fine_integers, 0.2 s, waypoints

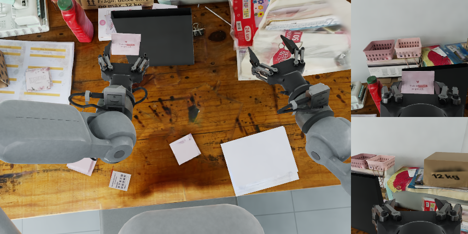R 510 -283 322, 89 25 -37, 27 -96 0, 87. L 536 53 333, 90 -10 -43, -13 -99 -5, 69. Camera 98 -23 1314, 24 -2 -97, -10 -100 0
51011,-28327,32176,-24580,-3395,-16662,8694,53620,5336,33293,26220,-2228,16671,6925

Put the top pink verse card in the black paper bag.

51024,-28354,32178,-24599,-3397,-16644,8744,56704,3717,35243,25000,-1585,18404,6227
